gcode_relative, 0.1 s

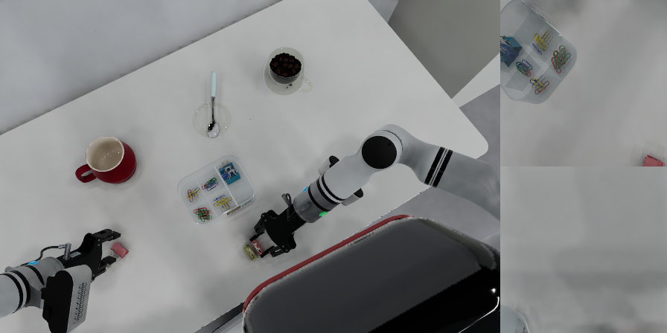R 190 -27 21, 0 67 -74, -100 0 1, 31. L 345 228 56, 16 -47 -86, -58 66 -47, 46. Camera 124 46 806, 27 -18 -95, -55 -83 0

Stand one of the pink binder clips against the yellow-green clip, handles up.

T1 G91 G1 X0.0 Y0.0 Z0.0 A0.0 B0.1 C0.3 S44.4
T2 G91 G1 X-0.2 Y0.6 Z-0.2 A2.6 B-5.3 C-10.4 S46.3
